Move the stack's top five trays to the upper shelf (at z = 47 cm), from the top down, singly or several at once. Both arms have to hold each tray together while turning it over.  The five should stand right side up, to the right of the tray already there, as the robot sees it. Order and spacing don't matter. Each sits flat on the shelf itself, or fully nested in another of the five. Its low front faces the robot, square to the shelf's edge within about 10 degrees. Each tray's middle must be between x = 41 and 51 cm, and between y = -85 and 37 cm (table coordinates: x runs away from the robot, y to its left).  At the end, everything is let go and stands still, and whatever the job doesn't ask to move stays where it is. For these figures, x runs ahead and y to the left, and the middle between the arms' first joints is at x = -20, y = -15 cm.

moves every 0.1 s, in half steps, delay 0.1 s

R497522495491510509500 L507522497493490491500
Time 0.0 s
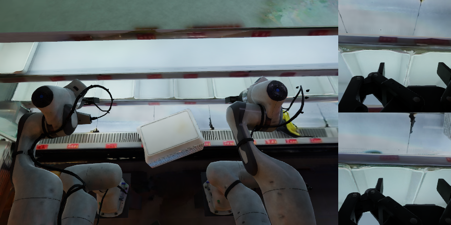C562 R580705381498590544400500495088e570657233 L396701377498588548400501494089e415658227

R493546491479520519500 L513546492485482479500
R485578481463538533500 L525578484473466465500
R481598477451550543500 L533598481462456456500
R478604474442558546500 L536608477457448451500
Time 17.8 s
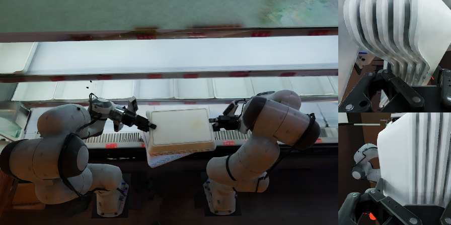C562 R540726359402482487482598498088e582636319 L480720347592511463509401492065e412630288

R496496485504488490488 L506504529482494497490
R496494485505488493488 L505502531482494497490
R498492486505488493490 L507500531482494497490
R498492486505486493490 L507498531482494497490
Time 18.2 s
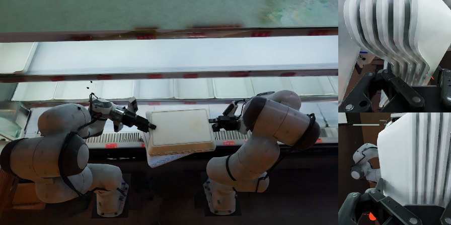C562 R540727358402483487483599498088e582635319 L480721347592511462509401493065e412630289

R498492486505486493490 L507498531482494497490
R498490488505486493490 L507498531482494497490
R498490488505486493490 L507498531482494497490
R498490488505486493490 L507498531482494497490
R498490486505486493490 L507496531482494497490
R498490486505486493490 L508494530484494498490
R498490486505488495490 L506492525486494496490
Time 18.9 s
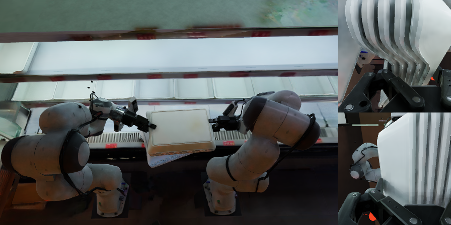C562 R540727358402484487484599498088e581635319 L480722348592510462509401495066e412630291

R496490485505488495490 L507490519488494496490
R496492485505488497490 L507490517490494496490
R497492483505488497490 L508490515490492498490
R497492483505488497490 L508490515490492498490
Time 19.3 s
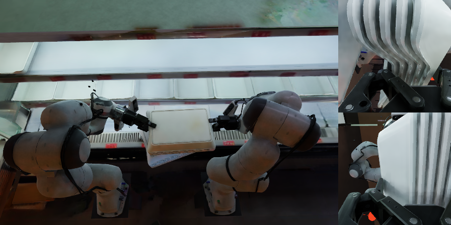C562 R540727359402485487485599498088e581635318 L480722349592509462509400497066e412630294

R497492483505488497490 L508490515490492498490
R497492483505488497490 L508490515492492499490
R497492483505488497490 L508490515492492499490
R496492485505488497490 L508490515492492499490
R496492485505488497490 L508490515492492499490
R496494485505488497490 L508490515492492499490
R496494487504488499490 L506490515492492499490
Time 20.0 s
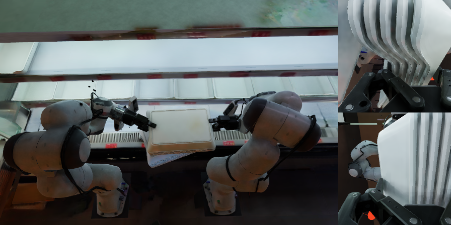C562 R540727358402485486485599498088e581635317 L480722349592509462508400497066e412630294

R496494487504490499490 L506490515492492499490
R496494487504490499490 L506490515492492499490
R496494487504490499490 L508490515492492499490
R496494487504490499490 L508490515492492499490
R496494487504490499490 L508490515492492499490
R496494487504490499490 L508490515492492499490
R496494487504490499490 L508490515492492499490
R496494487504490499490 L508490515492492499490
R492468497511500496490 L505474507505500497490
R489442506517508495490 L502460500517506495490
R484428510533510495490 L498448502533508495490
R480422511545512497490 L491442503545508497490
R476420512555510498490 L490438500555506498490
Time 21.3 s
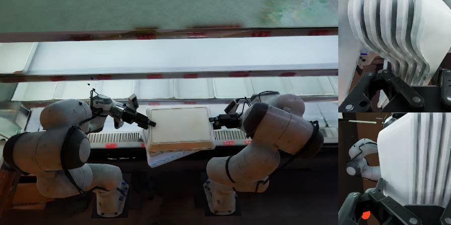C562 R540722359402488486487599507088e579633310 L480719351591510460506401488066e412630292

R474422512561508501490 L488436496561504501490
R473424516566506504490 L488434496566500504490
R474424522572506505490 L488432498570498505490
R474418526578506506490 L490430500578496504490
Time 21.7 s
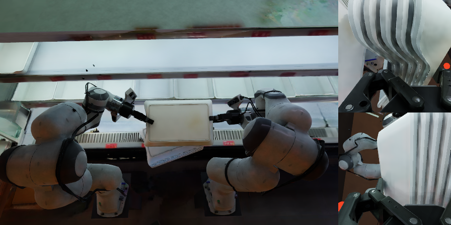C562 R538712359401493486489593536087e575631295 L478712353590521461504409460066e412631282

R475412531584506505490 L491426503585496503490
R479402531592504506490 L493422505593494502490
R481396533598504505490 L497418508597494501490
R483390534602504506490 L498416510603494500490
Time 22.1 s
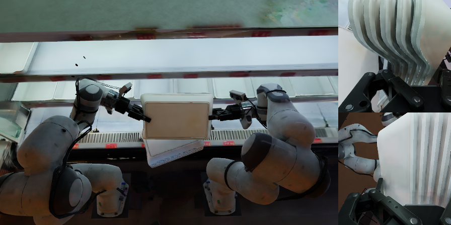C562 R536702360401498485488570570087e573631284 L475703355589537472505433426066e411635264

R484386536606506506490 L498414510606492498490
R484384536608506507490 L498416512608492497490
R482382536608506507490 L498416514608492497490
R484382536606506508490 L498418516606492494490
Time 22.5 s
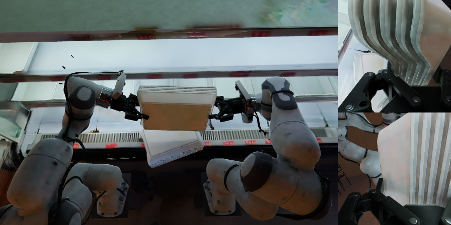C562 R534691360401506485487526596087e571633271 L474692357588547492503478403066e411643245

R484378536604506510490 L497418520604492492490
R485378534599504511490 L499420522605494490490
R485378532599504511490 L498420524605494488490
R484380528601502512490 L496418524607494488490
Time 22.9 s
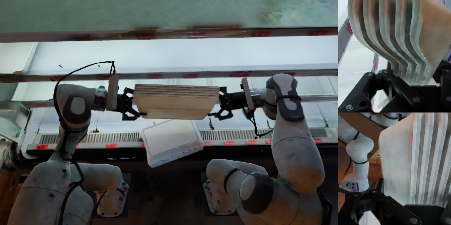C562 R533681362401513491488476596086e569638259 L472682360588546514502527404066e411655231

R482380522603502512490 L494418523609494491490e490590432
R481382519604500510490 L492416523609496491490e483580443
R479384517602500510490 L490416525607496490490
R477390519598500509490 L488416526603496490490
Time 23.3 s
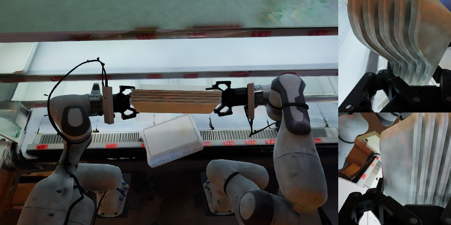C562 R532672363401515499489432573086e569642250 L471673362589532532500570428066e411664223

R477396521594498509490 L487418530599496489490
R474404526584498509490 L485422534591496490490
R469410530576498508490 L480426539582496491490
R464418551566498508490 L473430558573496489490
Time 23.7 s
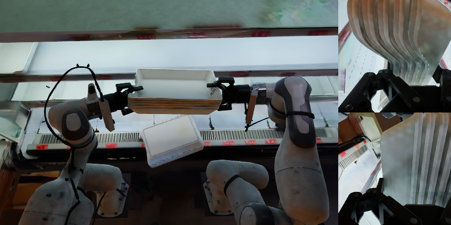C562 R531664364401515507488407535086e570647244 L470666366591514540501594466066e408667221

R461422569559498509490 L469434580566496490490
R463430595547500507490 L473442609554498490490
R465434618539500508490 L475446632544498491490
R473440633525500510490 L483450647530500492490
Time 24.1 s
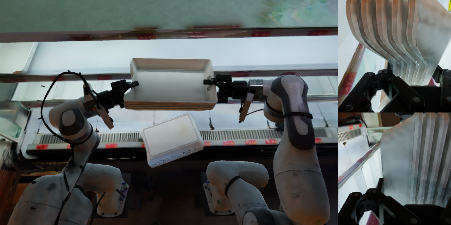C562 R527661369402515512486401508086e572647244 L467662372591500541503600495066e405661227

R479446647515498510490 L490456656519498493490
R483454645508498511490 L495464649513498494490
R486460642504496511490 L497468639513496494490
R487468621504496511490 L497476611511496494490
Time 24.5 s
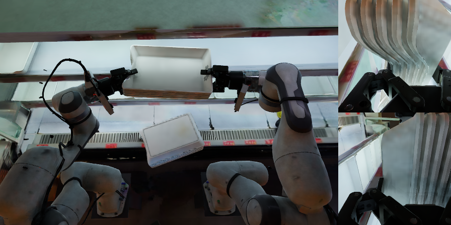C562 R525659381402514515486401501085e574641253 L465661388592496538503600501066e403645244

R488472601504496511490 L499480587511494494490
R490482575504496511490 L499490557513494494490
R493490558504496511490 L501496535513494494490
R494504541502496510490 L503510519511494496490
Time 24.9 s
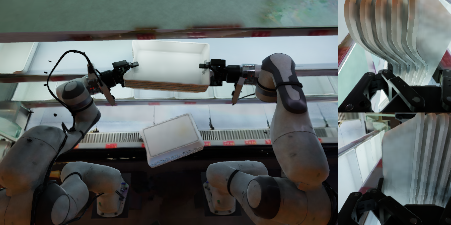C562 R525662390402514514486401501085e575636263 L465664398593497538504600500066e404637257

R495518534500496510490 L505522509511494496490
R499532522498498510490 L509534495509494497490
R502542514498498510490 L512542486506494499490
R501524516499498508490 L512526488508494499490
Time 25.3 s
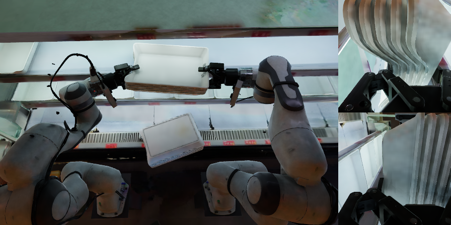C562 R525668390402514514487401501085e575636264 L465670399592497538503600499066e404637259

R501512520497498508490 L511512492506494499490
R503510521495498507490 L511510492504496499490
R503508521493498507490 L511510492504496499490
R503508521493498507490 L511510492
R503508521493498507490 L511510492
R503508521493498507490 L511510492
R503508521493498507490 L511510492
R503508521493498507490 L511510492
R503508521493498507490 L511510492
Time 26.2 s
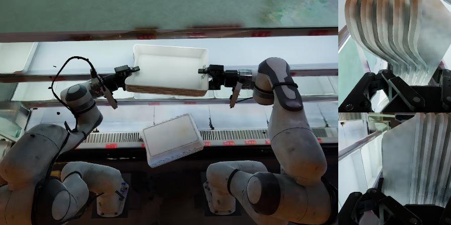C562 R525669390402513514487401499085e575636265 L465671398592497538503600501066e404637259

R503508521493498507490 L511510492
R503508521493500507490 L511510492
R503508523495502505490 L511508492
R503508523495504503490 L511508492
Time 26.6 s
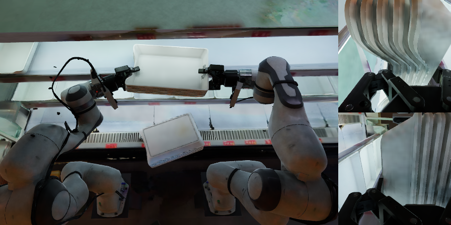C562 R525669390401511511489401500087e576635267 L465671398592496539503600502066e404637259

R503508523495506503490 L511508492
R503508523496506501490 L511508492
R503508523496506501490 L511508492
R502504527498506500490 L507502495500504500490
R501500533500506500490 L503498496500512500490
R501500543500508500490 L503494496500516500490
R502498553500510500490 L503490496500520500490
R502502551500508498514 L500486500500512498490
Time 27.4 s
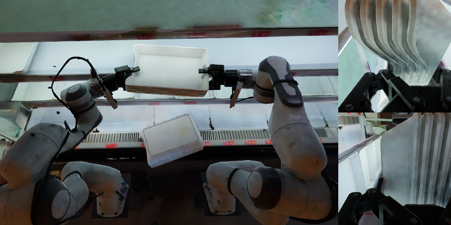C562 R525669390401511510489401501087e576635267 L465671398593496536503600502066e403636260

R501504547502506498500 L500482502500504498490
R508520542500506476500 L501480504500490498490
R515534537497506455500 L499474504501480496490
R528534527498506445500 L499472504501478496490
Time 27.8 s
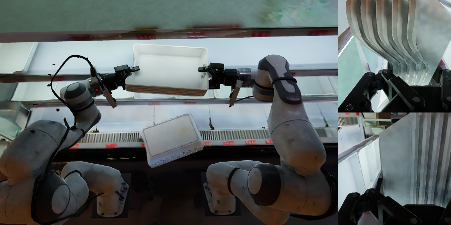C562 R524669391401511509489401503089e576634269 L465671399594496535503600502066e403636262

R541532523501508441500 L500470498501478496490
R558522517505508454500 L500468490503484494490
R575514512508510465500 L496470487503488494490
R600496508508510475500 L491470491503490494490
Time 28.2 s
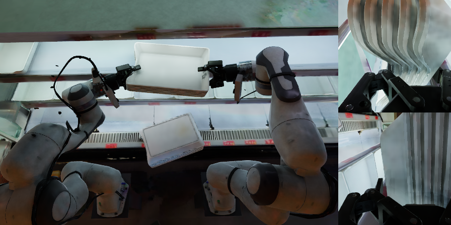C562 R527671392404528507472404507089e575634270 L466671400591497541502600502066e404636259

R621478501509508481500 L489470492501492494490
R624474457509514483460 L487470494501492494490
R616480417509520483460 L487470494501492492490
R581492371507524481460 L487470494501492492490
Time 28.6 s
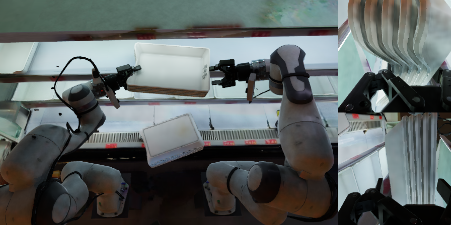C562 R540668389405531508470405508081e575635267 L466671400591497542502600502066e404637258

R546498335509528481460 L487470494501492492490
R499508326511530481460 L487470494503492494490
R465518333511532481460 L489470494503492494490
R427528373511534479466 L489470494503492494490
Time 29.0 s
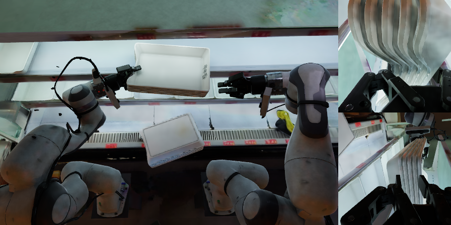C562 R546663368406531513470405511027e570645248 L466671400591497542502600502066e404637258

R400536414510536477481 L488470496501494494490
R386538468510538477492 L486470498501494492490
R379534507511540481500 L486470498501494492490
R400532545511542483500 L488470498501494492490
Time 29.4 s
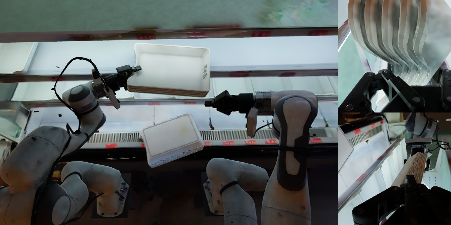C562 R528663351408535520467407514000e558665227 L466671399591497542502600502066e404637257

R422530571510540485500 L488470498501494492490
R456526584510538485500 L488470498501494494490
R482522592510534485500 L488470498501494494490
R513516601512524490500 L484470500501488494490
